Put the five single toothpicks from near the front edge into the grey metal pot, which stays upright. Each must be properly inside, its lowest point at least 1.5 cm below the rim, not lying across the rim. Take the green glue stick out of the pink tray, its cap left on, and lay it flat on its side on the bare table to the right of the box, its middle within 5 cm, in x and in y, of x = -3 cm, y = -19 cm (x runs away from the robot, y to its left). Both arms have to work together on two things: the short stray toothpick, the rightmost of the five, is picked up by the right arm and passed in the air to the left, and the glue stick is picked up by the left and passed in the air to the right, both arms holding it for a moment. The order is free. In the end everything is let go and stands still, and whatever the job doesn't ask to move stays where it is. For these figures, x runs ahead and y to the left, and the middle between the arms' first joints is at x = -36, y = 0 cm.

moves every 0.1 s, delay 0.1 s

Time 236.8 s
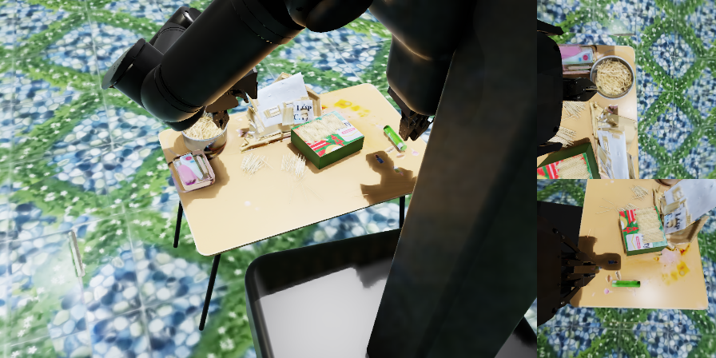C545 R579688471481598502591517537014e653616428 L468689487493596526595499530001e465605401

L478510522504502502500
L486519515
L492522506
L496518504
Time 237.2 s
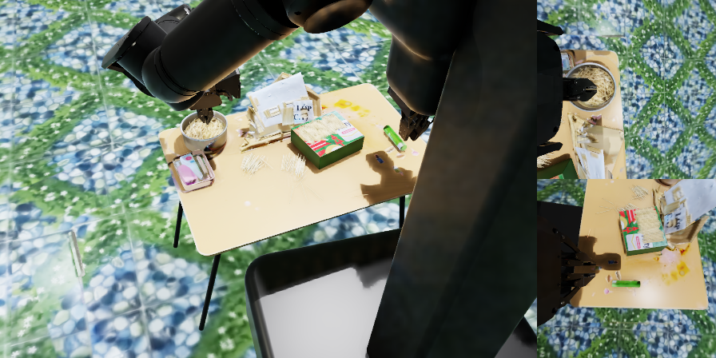C545 R579688471481598502591517537014e653616428 L461696493493595530596499528001e465602407

L498509502
L499502500
hold
hold
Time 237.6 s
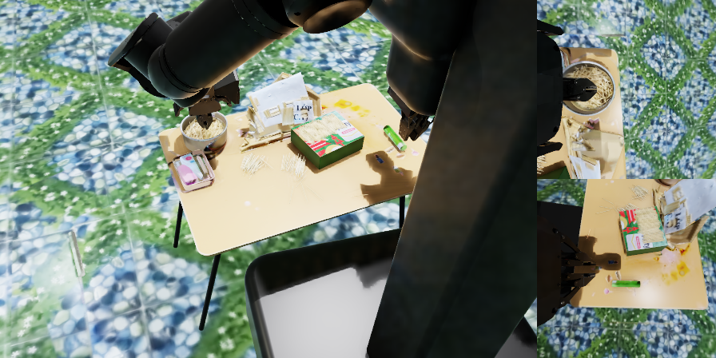C545 R579688471481598502591517537014e653616428 L461698494492595529596499528001e467602409

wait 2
L500499501501500501514
L500498501500501501512
L501492499500501500508
L500484500
L509480493499502500500
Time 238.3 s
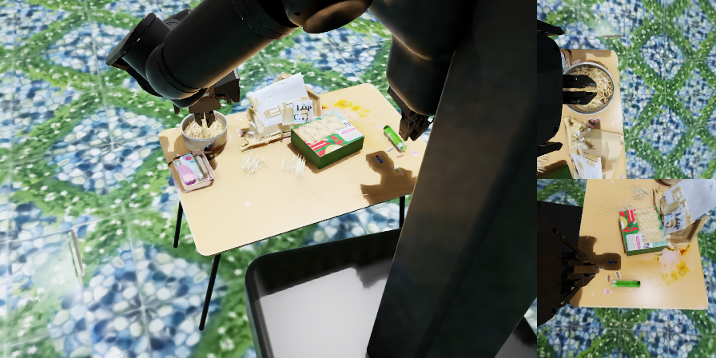C545 R579688471481598502591517537014e653616428 L460694494492595530596500528011e465602407

L518482485497505500500
L531493474495508499500
L539501466493510500500
L546506458492512499500
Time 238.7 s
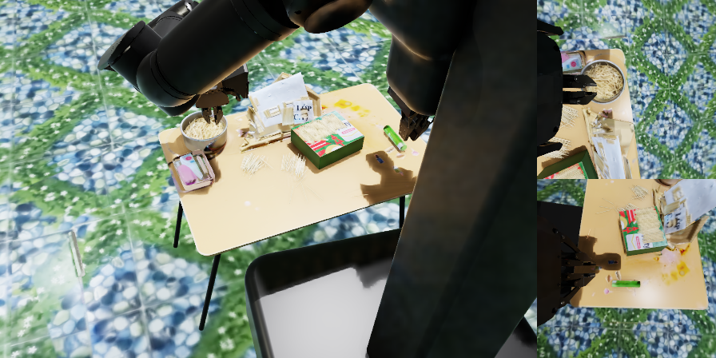C545 R579688471481598502591517537014e653616428 L471691484494597523598502518011e464603402

L547506458492513499500
L546506457492513500500
L548506457492513499500e511514486
L548506457492513499500
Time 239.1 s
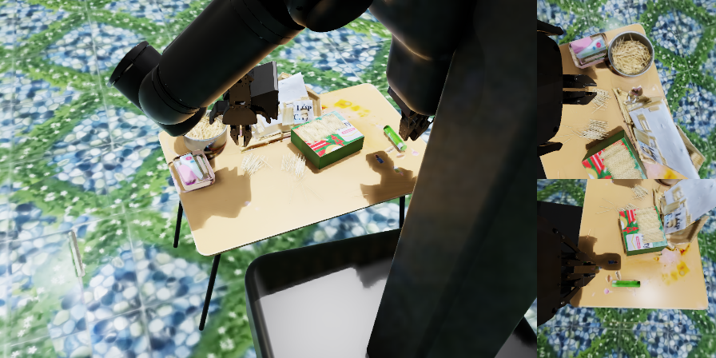C545 R579688471481598502591517537014e653616428 L490693466498599512600502500011e466608396

L548505458492512499500
L542509463493510499500
L538515467494508499500
L528520474497505500500e505504496
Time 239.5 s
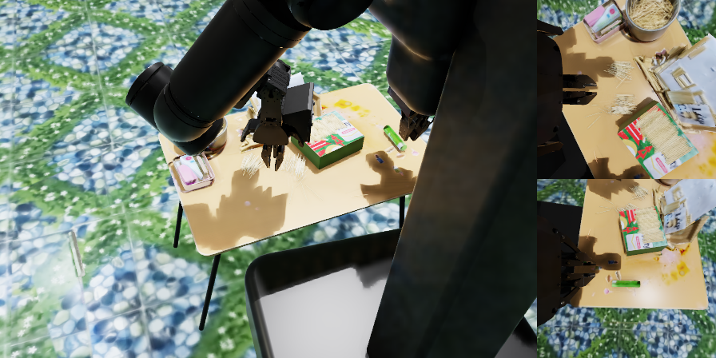C545 R579688471481598502591517537014e653616428 L506697451499600502599501486011e471612393

L523524479498504499500e503503497
L512520486
L509516491
L505509495
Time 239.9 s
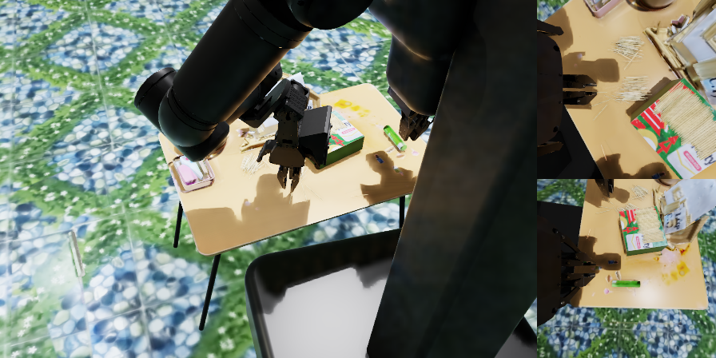C545 R579688471481598502591517537014e653616428 L513705445500600501598500483011e473614392

L502503496
hold
hold
L501503499
L501506499
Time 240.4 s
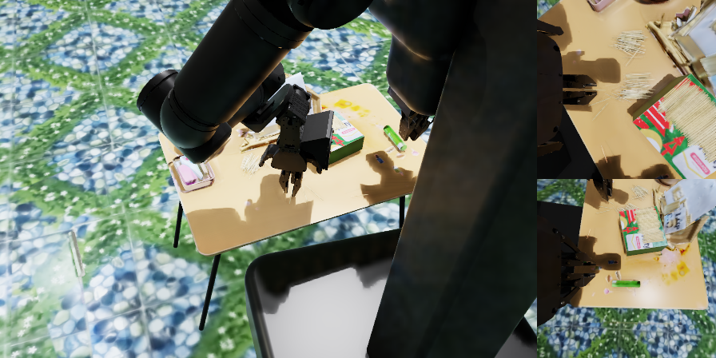C545 R579688471481598502591517537014e653616428 L513706445500600500598500482011e473614391

L501506498
L501505499
L501505500
L501504500
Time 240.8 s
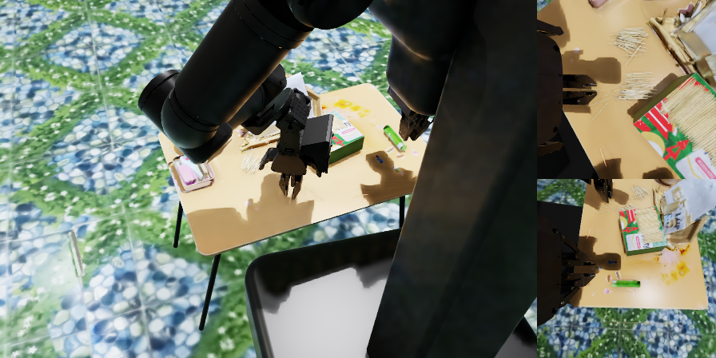C545 R579688471481598502591517537014e653616428 L513708444500600500598500483011e474615391

L501502501
L501501501
L500501501
L500501501
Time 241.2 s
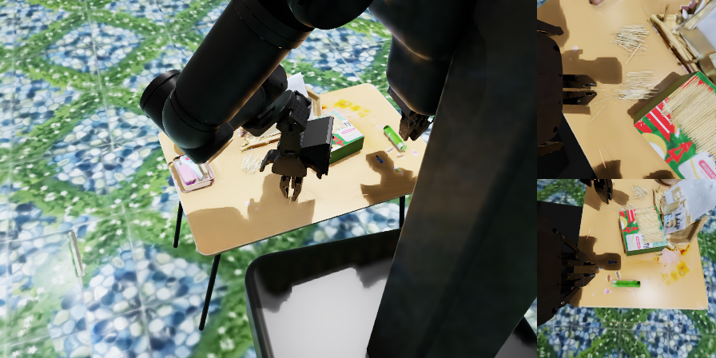C545 R579688471481598502591517537014e653616428 L513709444500600500598500482011e474615392

L500500500
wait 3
L500500500500500500495
L500500500500500500495
L500501500
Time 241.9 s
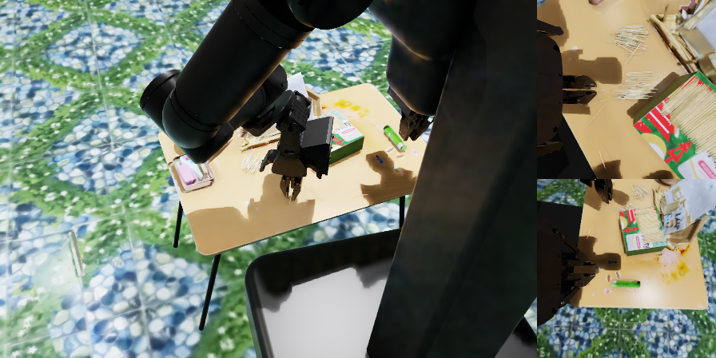C545 R579688471481598502591517537014e653616428 L513709444500600500598500482004e474615392

L500502500
L500501500500500500496
L500501500
hold
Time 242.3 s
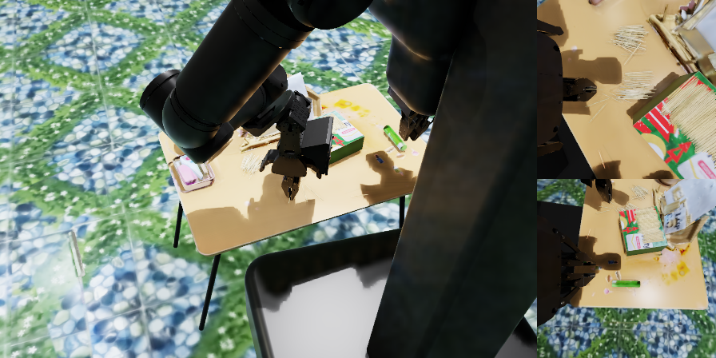C545 R579688471481598502591517537014e653616428 L513709444500600500598500482001e474615392

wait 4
L500497499
L500493499
L499483501
L496476504
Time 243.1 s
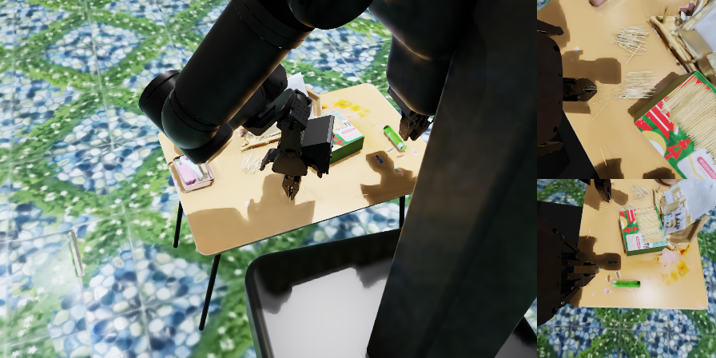C545 R579688471481598502591517537014e653616428 L513706444500600500598500482001e473614391

L492475510
L488477513
L487482513e486488510
L489487511e487488510
